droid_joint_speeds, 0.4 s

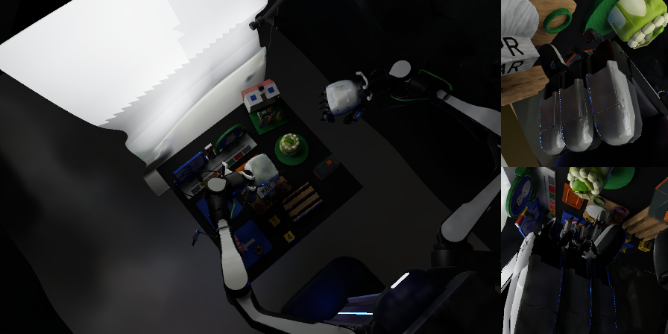R joints -14 -39 81 -99 56 28, 407 -290 161, -43 44 -79, -71 -70 0, 24, tips 40 96 67, 43 46 72, 23 74 5, 38 72 -9, 49 71 -26. L joints 20 -95 113 104 -66 -10, 434 -2 33, -55 2 -83, -4 -100 1, 76, tips 30 -123 77, 31 -22 80, 17 -76 7, 31 -76 -4, 42 -79 -24. Camera 215 248 1392, 21 -19 -96, -68 -74 0

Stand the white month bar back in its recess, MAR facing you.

[0.00, 0.00, 0.00, 0.00, 0.00, 0.00, 0.70, 0.000, 0.000, 0.000, 0.000, 0.000, 0.000, 0.000, 0.000, 0.000, 0.000, 0.000, 0.000, 0.000, 0.000, 0.000, 0.02, -0.03, 0.03, 0.01, 0.01, 0.01, 0.47, 0.001, 0.005, 0.000, 0.001, -0.004, 0.000, 0.000, 0.000, 0.000, 0.000, 0.000, 0.000, 0.000, 0.000, 0.000]
